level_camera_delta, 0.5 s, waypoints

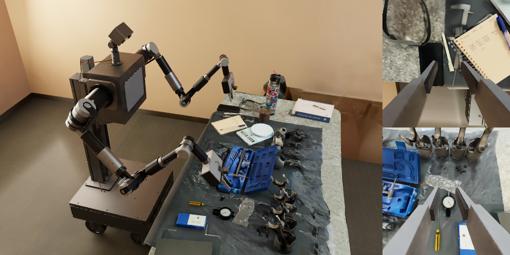R 169 1109 1157, 62 78 -9, -15 1 -99, 22. L 275 1179 2077, 24 97 -7, -29 0 -96, 35. Base. Head 0 43. Camera 1304, 0 56 83, 100 0 0

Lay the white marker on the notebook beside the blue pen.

R500500500500500500499 L500500500500500500499 B525499503 E500499
